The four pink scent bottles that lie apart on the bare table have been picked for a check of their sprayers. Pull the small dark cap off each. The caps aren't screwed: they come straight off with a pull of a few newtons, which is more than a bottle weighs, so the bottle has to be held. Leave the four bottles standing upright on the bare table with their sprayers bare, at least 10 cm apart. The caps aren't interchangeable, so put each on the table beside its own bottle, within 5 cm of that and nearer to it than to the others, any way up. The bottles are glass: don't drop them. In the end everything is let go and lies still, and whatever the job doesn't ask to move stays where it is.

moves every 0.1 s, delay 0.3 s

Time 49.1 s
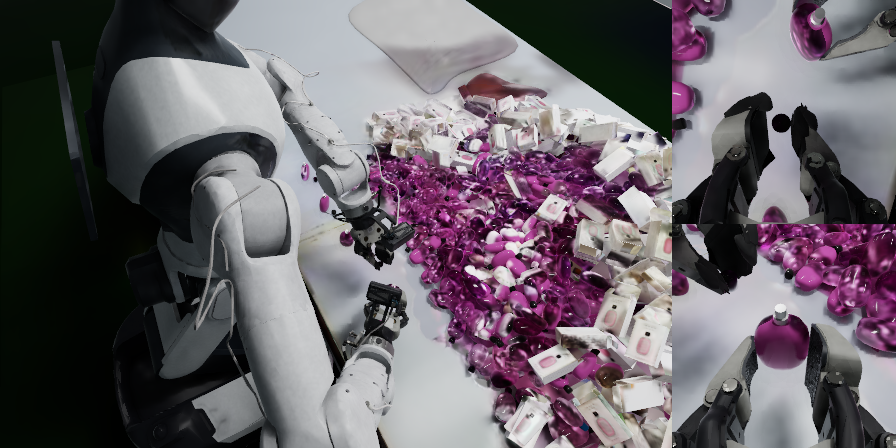C555 R531710352531525592595500468037e493622264 L524712368535583457422500438014e460647461

L499517501e496508491
L499512501
L500508500
L500503500500500500521
L500501500501500500521
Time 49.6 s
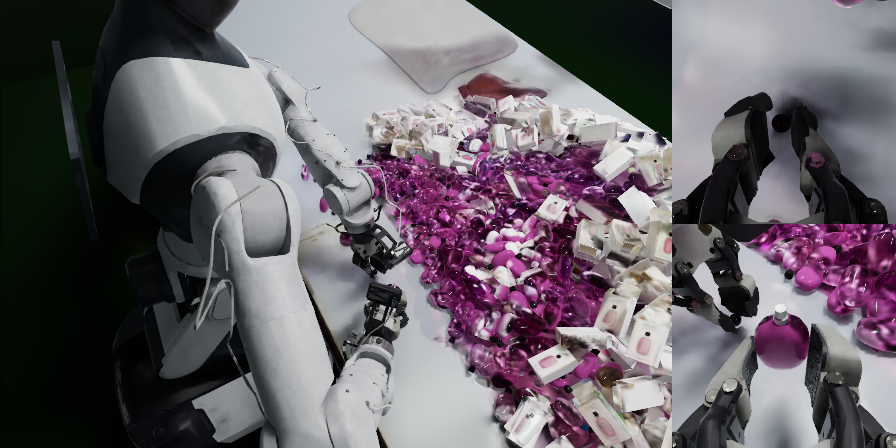C555 R531710352531525592595500468037e493622264 L523724369529588464422500437014e460650455

L500498500500500500518
L500497500
L499488503
L499480505500500499500
R494501508 L498464509496500496500
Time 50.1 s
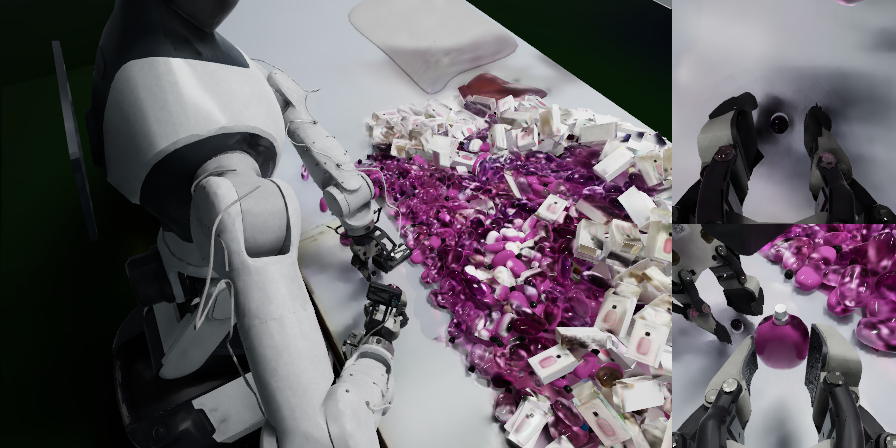C555 R531710352531525592595500468037e492622264 L523725369529588463422499437034e460650456

R488502516 L495454512493500494500
R479502527 L493449517489500490500
R476503532 L491449517486501488500e465502544
R479505529 L492464515488501490500e467504532
R485506522e482521502 L493477509491500493500
